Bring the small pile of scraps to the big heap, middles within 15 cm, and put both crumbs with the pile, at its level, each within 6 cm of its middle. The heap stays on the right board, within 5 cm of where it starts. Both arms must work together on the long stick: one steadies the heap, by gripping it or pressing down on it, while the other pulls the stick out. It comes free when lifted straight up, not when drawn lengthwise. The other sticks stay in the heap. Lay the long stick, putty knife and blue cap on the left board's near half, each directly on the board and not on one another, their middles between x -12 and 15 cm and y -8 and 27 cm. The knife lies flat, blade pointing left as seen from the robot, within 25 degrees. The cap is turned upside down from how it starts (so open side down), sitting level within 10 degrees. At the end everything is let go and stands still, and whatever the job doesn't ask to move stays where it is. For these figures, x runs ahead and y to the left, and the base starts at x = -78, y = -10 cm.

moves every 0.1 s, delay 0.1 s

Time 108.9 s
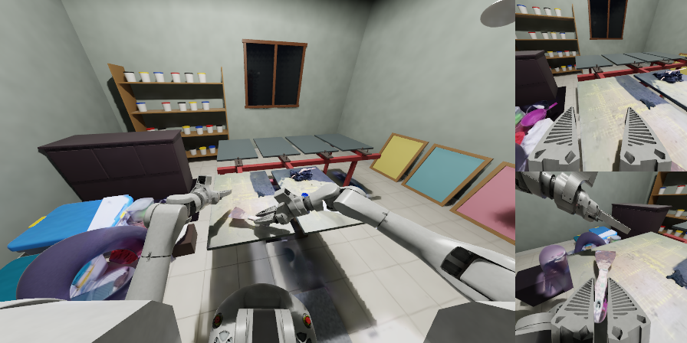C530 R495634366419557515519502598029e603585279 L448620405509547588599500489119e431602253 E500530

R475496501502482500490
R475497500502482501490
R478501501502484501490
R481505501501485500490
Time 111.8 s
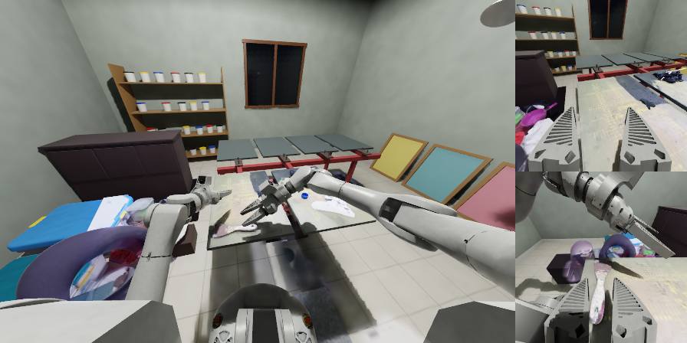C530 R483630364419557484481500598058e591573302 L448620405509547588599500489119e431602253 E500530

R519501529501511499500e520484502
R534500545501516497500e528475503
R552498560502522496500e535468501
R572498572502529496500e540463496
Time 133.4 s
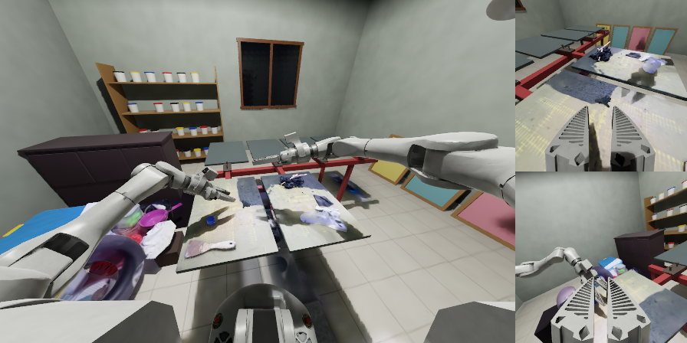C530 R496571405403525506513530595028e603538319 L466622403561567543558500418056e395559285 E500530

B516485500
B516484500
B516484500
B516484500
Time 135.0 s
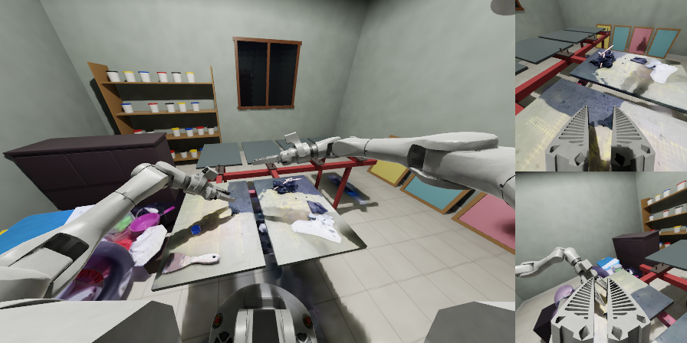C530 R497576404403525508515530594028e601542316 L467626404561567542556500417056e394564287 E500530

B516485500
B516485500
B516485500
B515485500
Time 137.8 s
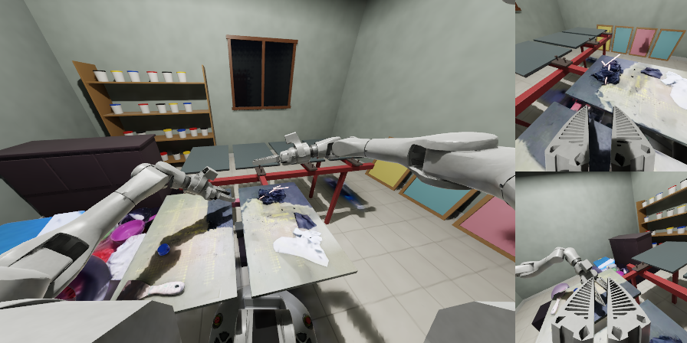C530 R497576404403525507514530594028e602542317 L467626403561567542557500418056e395564285 E500530

B516484500
B516484500
B516485500
B516485500
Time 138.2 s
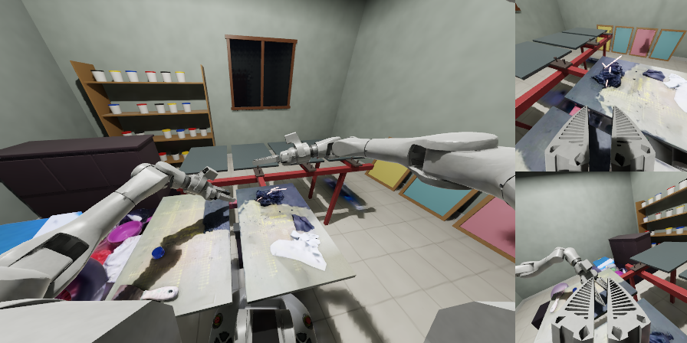C530 R497576402403525507515530594028e602543315 L467627401561567542557500417056e395564284 E500530

B516485500
B515485500
B515484500
B515484500
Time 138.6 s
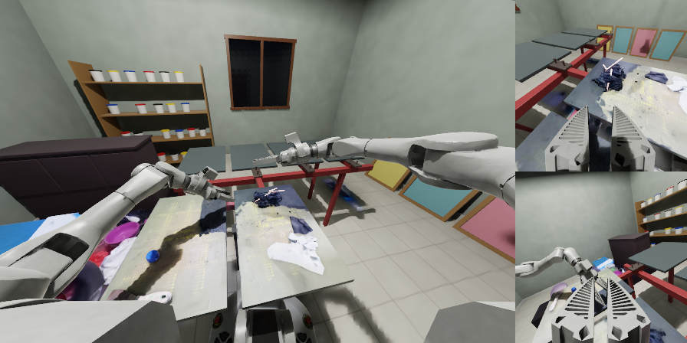C530 R497575403403525507514530594028e602542316 L467626402561567542557500418056e395563284 E500530

B516484500
B513488500
B509492500
B506495500
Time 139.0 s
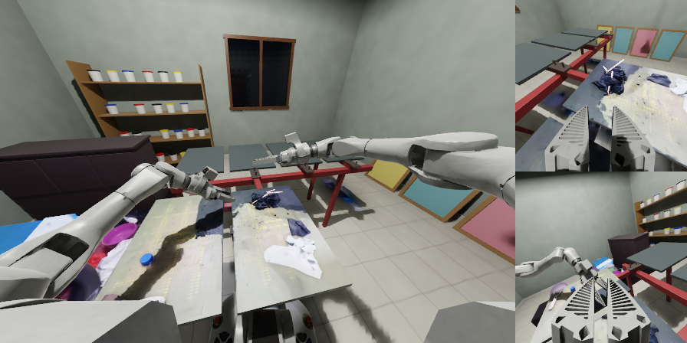C530 R496577401403525507515530594028e601543313 L466628400561567542557500418056e393565282 E500530

hold
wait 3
L501499500e500499501
L506497500502504502500e499494505
L512495500503509505500e499486511
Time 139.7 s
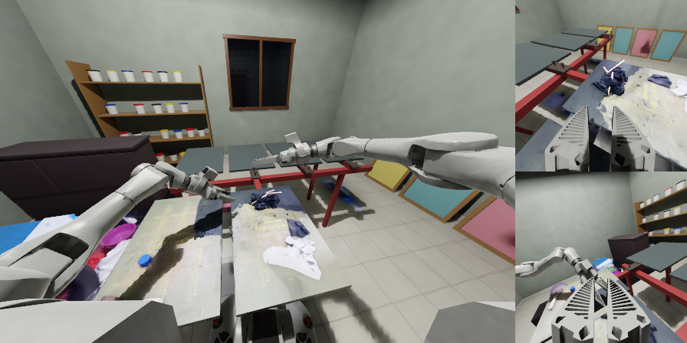C530 R495577400403525507515530594028e600543313 L468628398562568540553502415056e393562284 E500530

L514489501505512507500e499478517
L509487501506514510500e498472518
L505488498506516511500e497467518
L496490497505516513500e497463517
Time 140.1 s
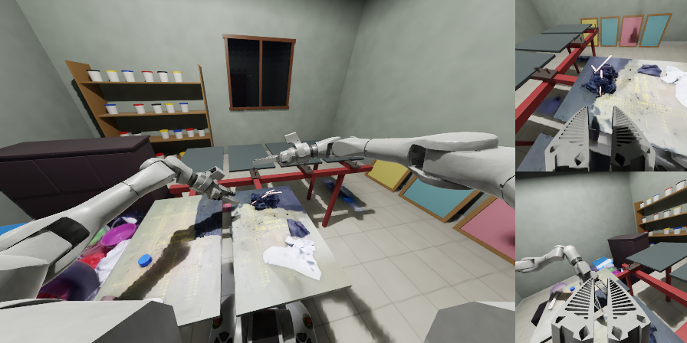C530 R495577400403525507515530594028e600543313 L473628395560574531535511407056e392554289 E500530

L484492496504515514500e496461514
L474492495504514513500e495461509
L466493493503513513500e494462504
L460495491502511512500e494464501
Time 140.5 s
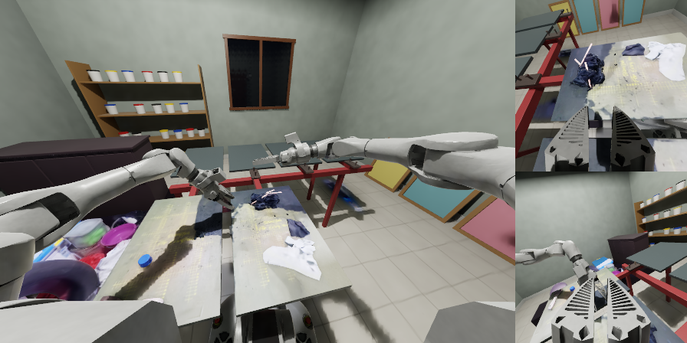C530 R495577400403525507515530594028e600543313 L465631388550584519511516402056e391540293 E500530

L458494491501509510500e494468498
L459493491500507509500e494472495
L465493492500505507500e495478495
L473493494501503505500e495484494
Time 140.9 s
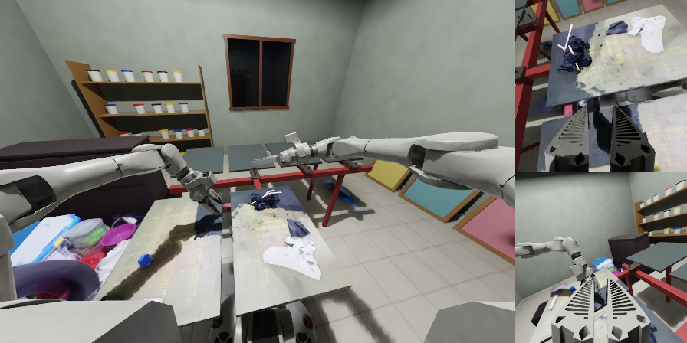C530 R495577400403525507515530594028e600543313 L450632381541590512498514401056e389530293 E500530

L483495497501502503500e497490495
L493496500e499495499
L498497502
L499498502
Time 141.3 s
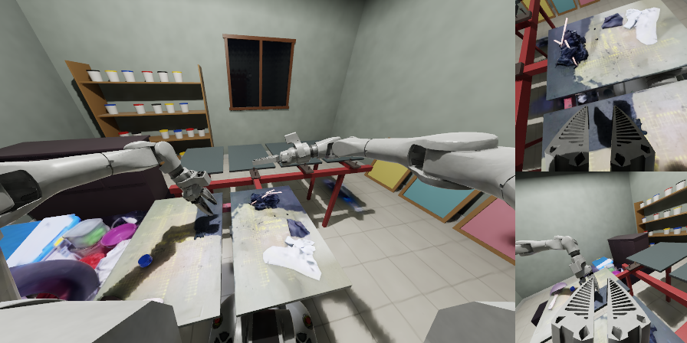C530 R495577400403525507515530594028e600543313 L446631380539591512497515401056e388527292 E500530

hold
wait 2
L500500500e500499501
L502502499500503502500e502498503
L506503498501506503500e503495506
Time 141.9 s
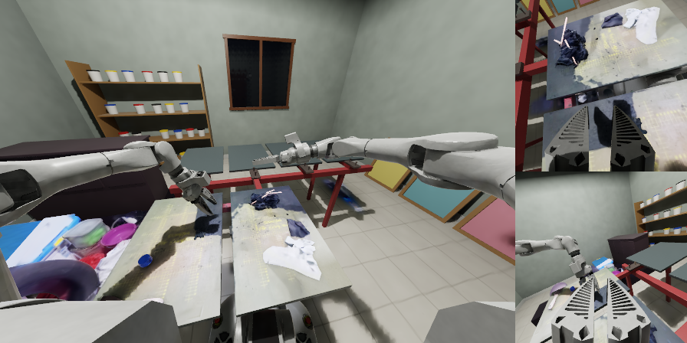C530 R495577400403525507515530594028e600543313 L445631380538592512495515401056e388526292 E500530

L508504496502508504500e505491508
L509502498503510506500e506488509
L508500498503512507500e508485511
L506501495503514508500e509482511
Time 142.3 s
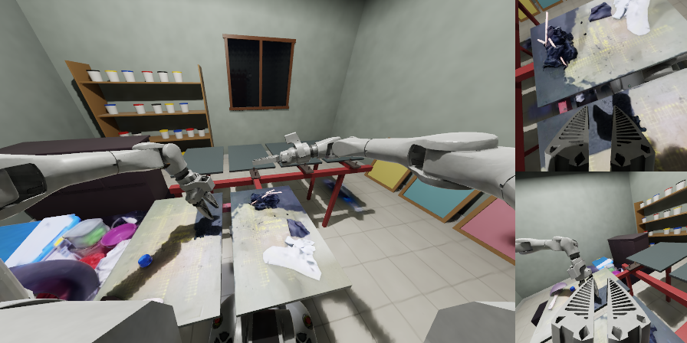C530 R495577400403525507515530594028e600543313 L447636376531595507480514403056e391522296 E500530

L501500496504515509500e509479510
L496498495504515509500e509477509
L490497495503514510500e509475507
L484495495503513510500e509474506
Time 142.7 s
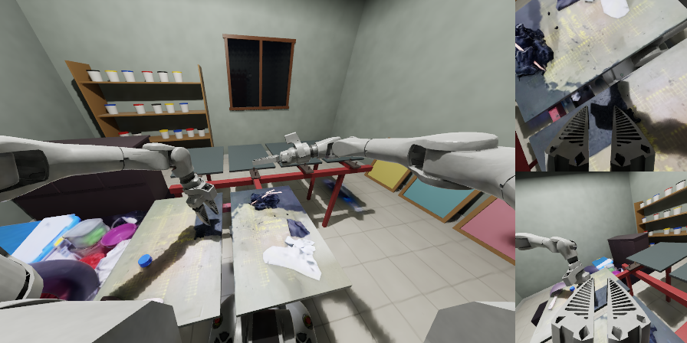C530 R495577400403525507515530594028e600543313 L444640370518598504459511410056e394515299 E500530

L480495494502513510500e508474503
L476493494502512510500e507475501
L474493494502510509500e506476499
L475491495502508508500e505479497
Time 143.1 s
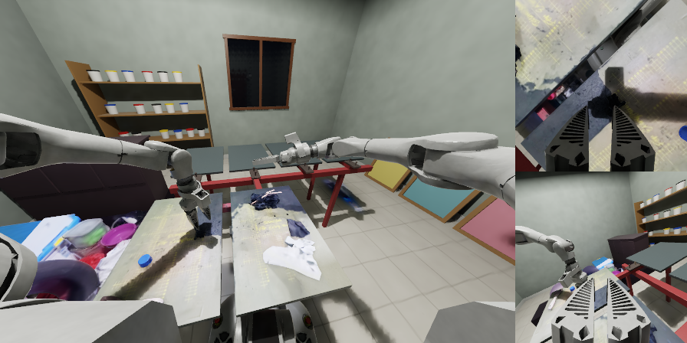C530 R495577400403525507515530594028e600543313 L432641365504600502444504417056e397506301 E500530

L478491497501506507500e504482497
L484493497501505505500e503487498
L491495498501503503500e502492498
L498496501e501496499
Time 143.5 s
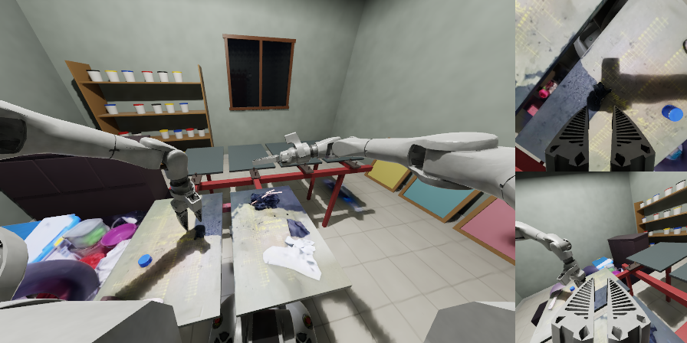C530 R495577400403525507515530594028e600543313 L425638363496600503438500421056e399501300 E500530

hold
hold
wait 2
R496511494499498496500e498498502
R488541480497494486500e492493506
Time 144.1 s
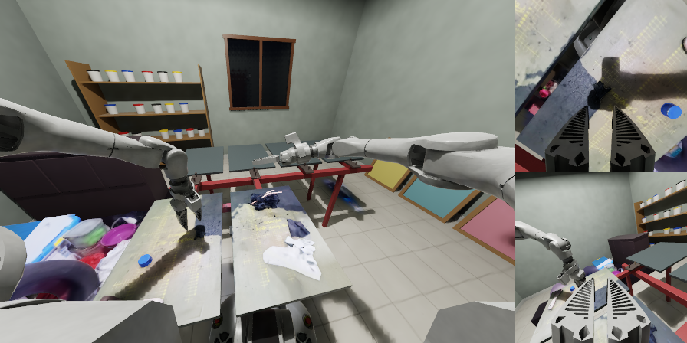C530 R494582398405530505514530594028e598541314 L425638363496600503438500422056e399500300 E500530

R487577463496489473500e485486511
R499600453497486461500e479479515
R528606457501485453500e475473516
R561595473506486449500e473469515
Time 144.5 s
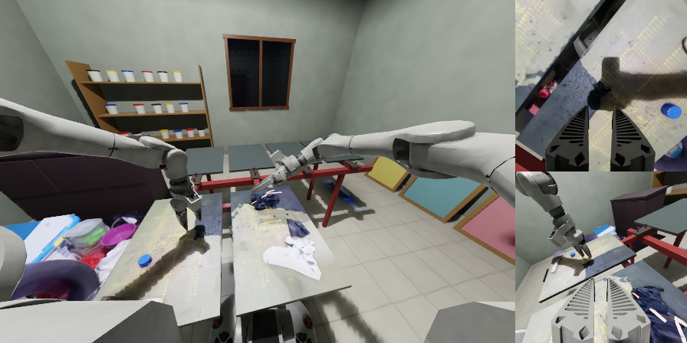C530 R499620382431572489513527595028e592536318 L425638363496600503438500422056e399500300 E500530

R585570497510487450500e473468513
R592538516513489455500e474469510
R579512527513492465500e480474506
R549497521509495478500e487483503
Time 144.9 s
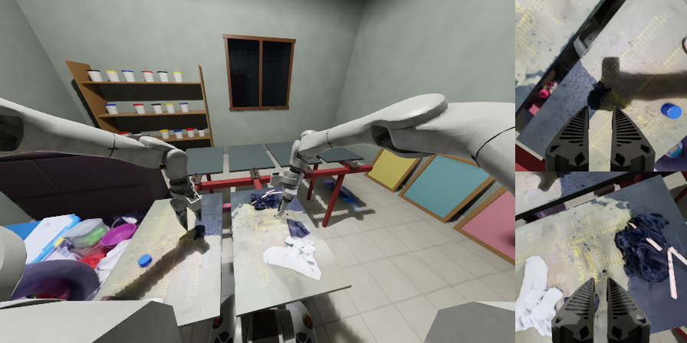C530 R538641386493600498509503600028e584526322 L425638363496600503438500422056e399500300 E500530

R519495511504497491500e494492501
R504498503
R501499501
R501499501
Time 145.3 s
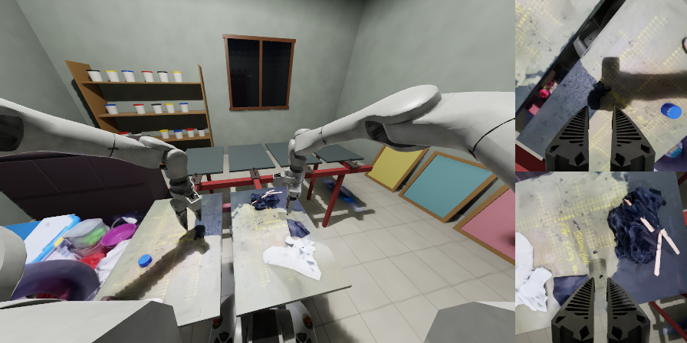C530 R540641387498600500507501600028e581523323 L425638363496600503438500422056e399500300 E500530

R501499501
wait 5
R498506499
R496512499
R496515499
R497514499501501500500
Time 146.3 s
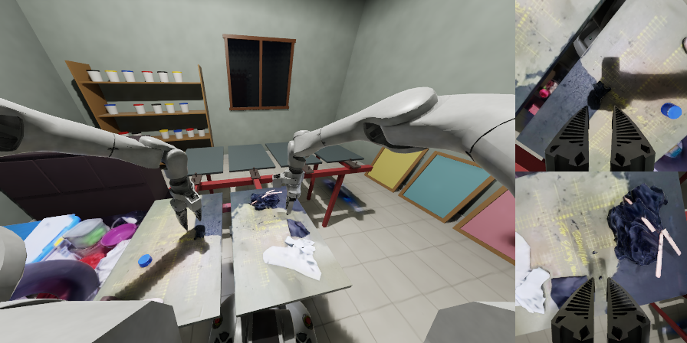C530 R540643388498600500507500600028e581525323 L425638363496600503438500422056e399500300 E500530

R498511499
R498509496
R498507496
R498506498
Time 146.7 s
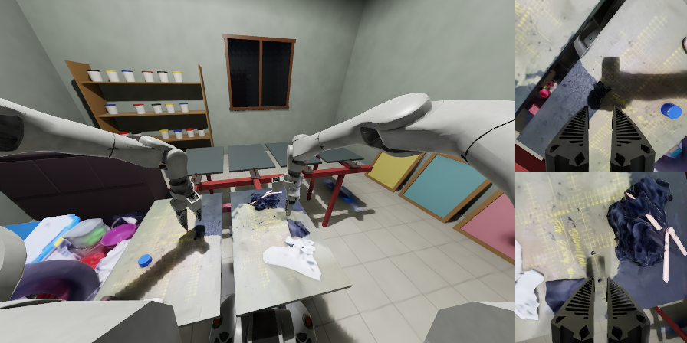C530 R540647388499600501507499600028e580526323 L425638363496600503438500422056e399500300 E500530

R498504499
R497503498
R497503498
R497503498
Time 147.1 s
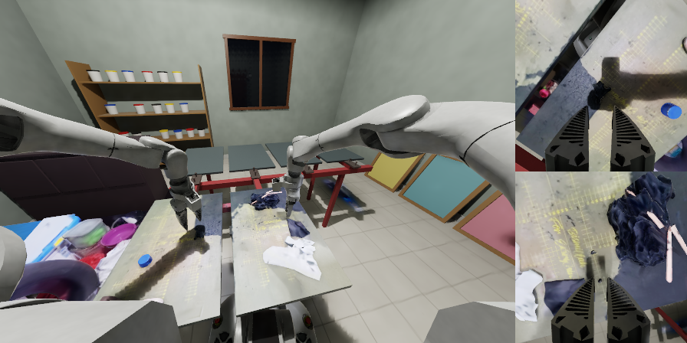C530 R540647388499600501507499600028e580527323 L425638363496600503438500422056e399500300 E500530

R497503498
R497503498
R497503499499500501495
R497503499499500501495
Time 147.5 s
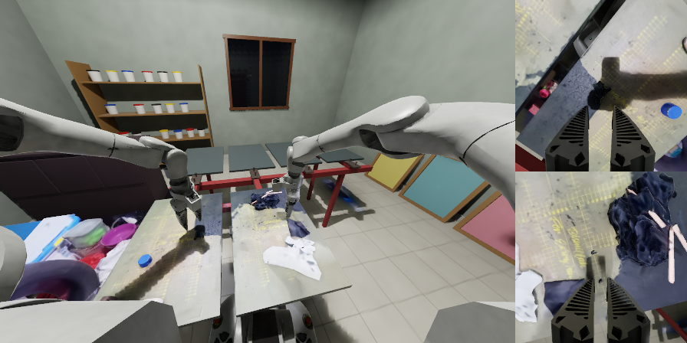C530 R540648388499600501507499600026e580528323 L425638363496600503438500422056e399500300 E500530

R498503499500500501494
R498503499500500500494
R498504499500500500494
R499504499500500500494
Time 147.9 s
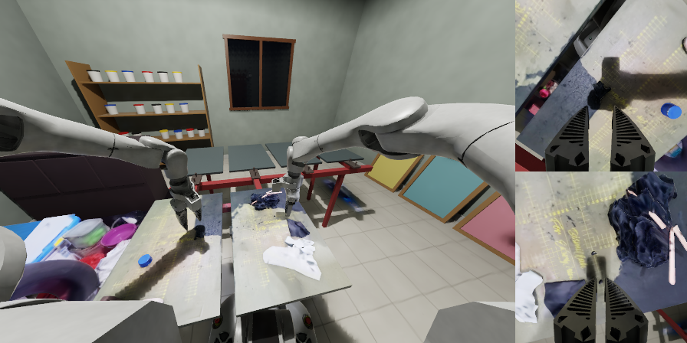C530 R540648388499600501507499600016e580528323 L425638363496600503438500422056e399500300 E500530

R499504499500500501494
R499504500500500501495
R499502501501500501495
R499502501501500500495
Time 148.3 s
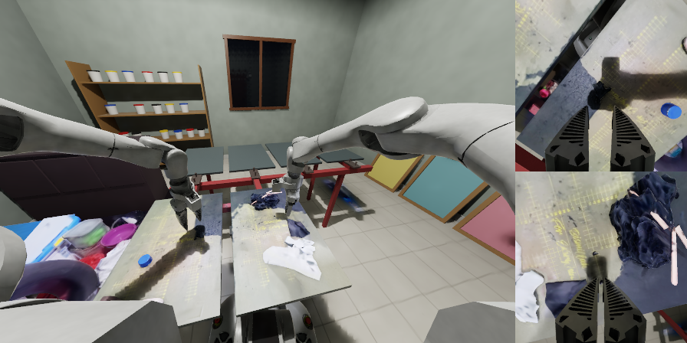C530 R539648387498600501507499600007e580528323 L425638363496600503438500422056e399500300 E500530

R500500500500500500495 B500500500
R500500500500500500495
R500500500500500500495
R500501501500500500507
hold
R500491501
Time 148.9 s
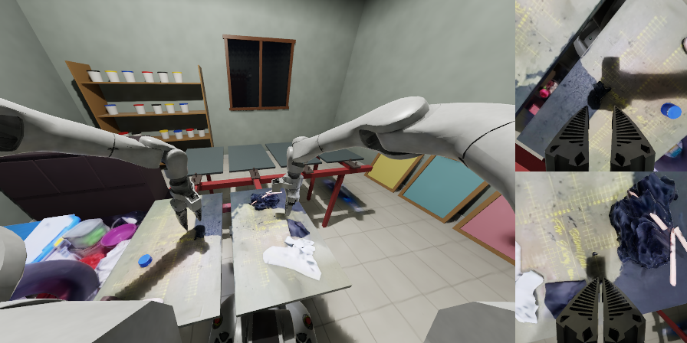C530 R539648388498600501506499600007e580527323 L425638363496600503438500422056e399500300 E500530

R500482500
R501486501
R501495501
hold
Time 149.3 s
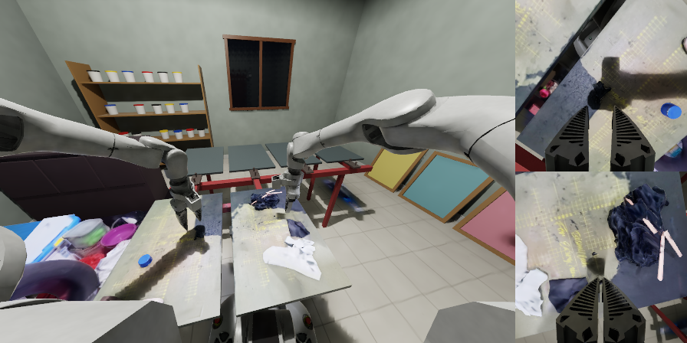C530 R539643388498600501506499600007e580525323 L425638363496600503438500422056e399500300 E500530

hold
R488500494 L506506500500504499495
R475500490 L511512500499507499495
R466500488 L509515498499507500494
R467501487 L506516498500507500494
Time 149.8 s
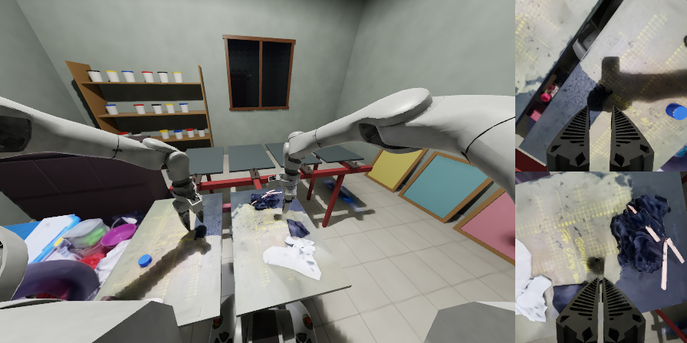C530 R530642385498600502507498600007e576524324 L428642363497600504431501427049e400501302 E500530

R469502486 L504514497499505500494
R471503486 L502512496
R475503488 L501510498
R478503489 L500508499
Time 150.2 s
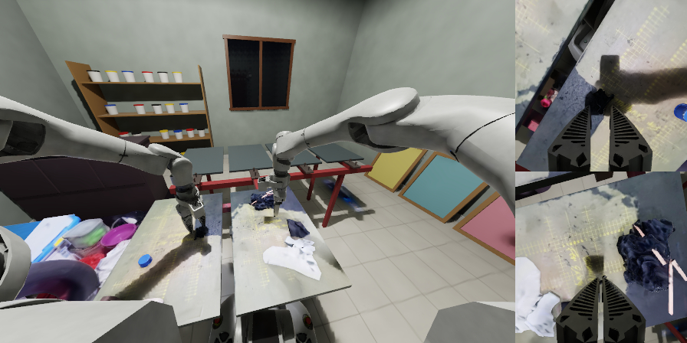C530 R521642382499600502506498600007e571525325 L430646362498600502429500430045e402503304 E500530

R483506491 L499506500
R487509493 L499505501
R492510496 L499503501
R495510497 L498502501
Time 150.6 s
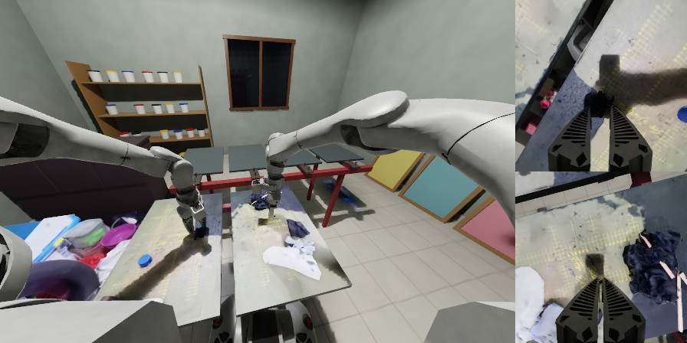C530 R516644380499600501506499600007e568526325 L430647361498600502429500430045e402504304 E500530

R497509498 L498502502
R498507498 L499502502
R498505499499501501514 L499502501501500500495
R498504499499501501512 L499502502501500500495
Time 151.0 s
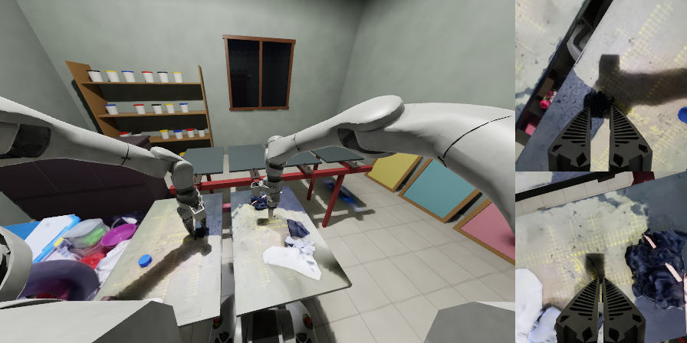C530 R516646380499600501507499600011e567528325 L430648362497600503428500430043e402504305 E500530

R498503498499500501507 L499503501500499500494
R497503498 L499503501500499500494
R498488498 L499502501500499500494
R499472499 L499502501500499500494
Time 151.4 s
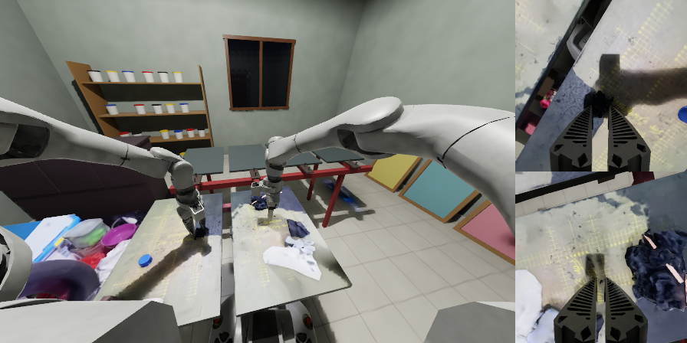C530 R516644379498600500506500600017e569526325 L430648361497600503429500430034e402504304 E500530

R499461502 L500502501500500500494
R507468513502505505507 L499502500500500500494
R514475523503509510507 L499502500500500500494
R515484521503508509500 L499502500500500500494
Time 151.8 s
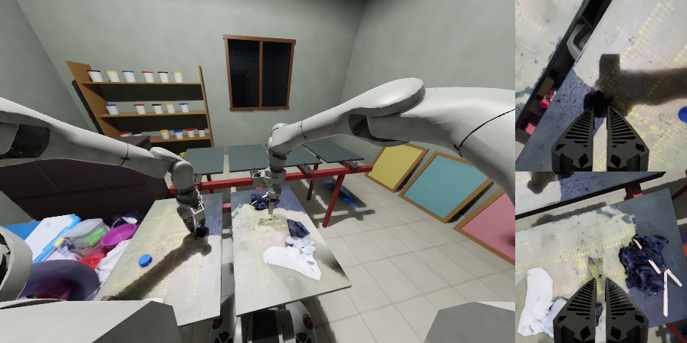C530 R518634383492600502513499599023e574521324 L430648362497600503429500430027e402504304 E500530

R514484521503508509500 L499501500500500500494
R514482524503510512500 L500502500500500500495
R513484521503509510500 L500502500500500500495
R514484520503508509500 L499502500500500500507
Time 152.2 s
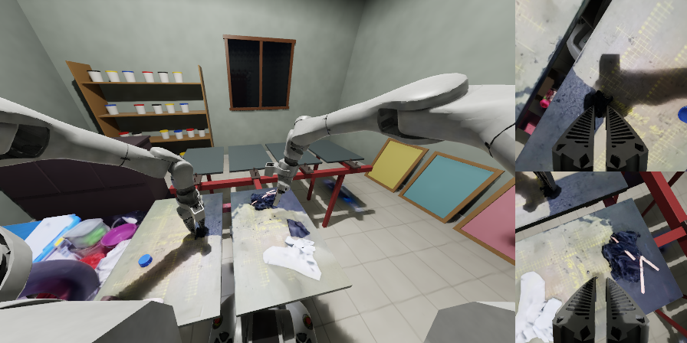C530 R524628391479597508525497597023e587520321 L430648362497600503429500430026e402504304 E500530

R514481524503509511500
R513484521503508510500
R515484522503509510500
R515483523503510511500
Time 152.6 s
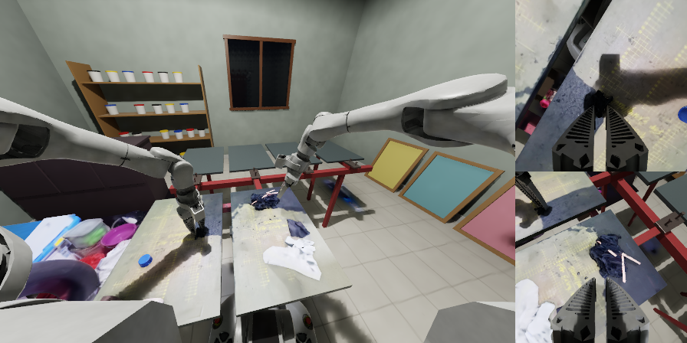C530 R529621399467593515536498593023e596521317 L430648362497600503429500430026e402504304 E500530

R514487521503508509500
R511491515502506507500 L500492500
R508492512501505506500 L500484500
R507494511501504505500 L500482501
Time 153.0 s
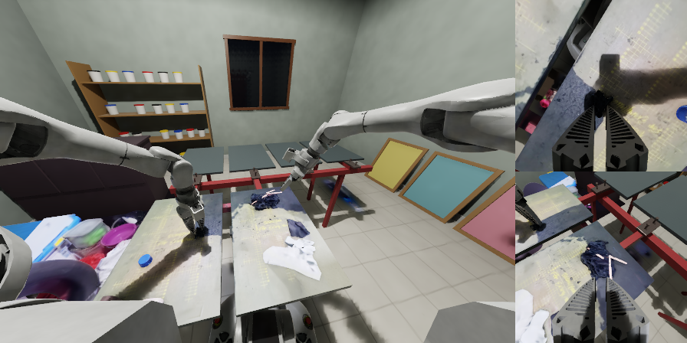C530 R534616406459589521545499589023e602522314 L429645362497600503429500430025e401503303 E500530

R505495508501504504500 L501485499
R504496506501503504500 L501488498
R503497505501502503500 L501490499
R501498504 L501493499
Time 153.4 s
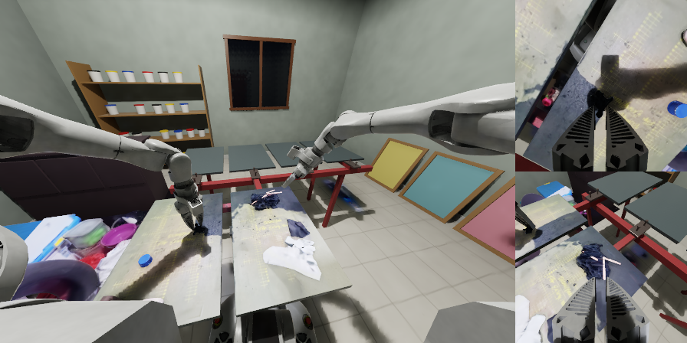C530 R536615408456587525548500588023e604523313 L429640362497600503429500430025e400500301 E500530

R500498504500501502500 L502494498
R500498504500502502500 L502494498
R500498503 L501495498
R502498503500501502500 L501495498
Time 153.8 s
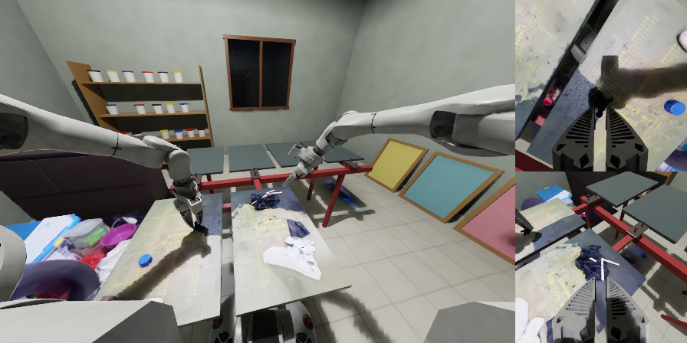C530 R537614410455586526550500587023e604524312 L429637362497600503429500430025e400499300 E500530

R502499503 L502495498
R501499502 L502497498
L502499498
L501500498e503496502
